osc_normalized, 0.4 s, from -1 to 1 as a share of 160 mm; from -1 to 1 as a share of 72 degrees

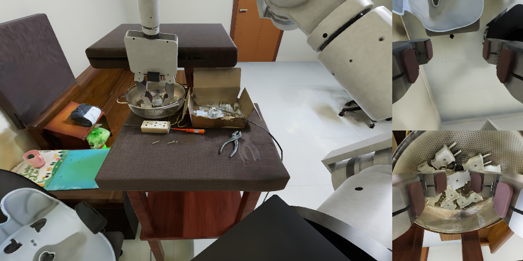R 692 -284 64, 27 -6 -96, 55 83 11, 42. L 443 441 -26, -6 -1 -100, -65 -76 5, 102. Base. Head -35 40. Camera 48 -35 475, 63 -43 -65, -57 -82 0

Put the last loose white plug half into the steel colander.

[0.009, -0.007, -0.054, 0.000, 0.000, 0.000, 0.18, 0.000, 0.000, 0.000, 0.000, 0.000, 0.000, -1.00, 0.000, 0.000, 0.000, 0.000, 0.000]
